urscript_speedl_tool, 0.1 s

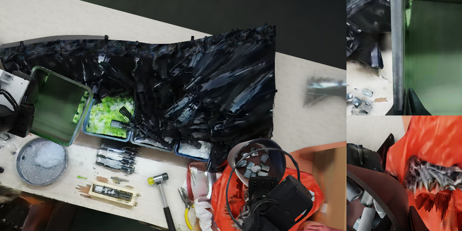R 333 691 0, 41 83 39, 14 36 -92, 14. L -264 667 185, 18 83 52, 94 1 -33, 3. Camera 890, 13 96 25, 99 -13 0

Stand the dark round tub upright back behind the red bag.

speedl(in_tool([0.214, 0.015, 0.082, 0.04, 0.18, 0.37]), a=5) # right
rq_move(234) # right
speedl(in_tool([-0.109, -0.074, 0.114, 0.01, -0.59, -0.42]), a=5) # left
rq_move(255) # left
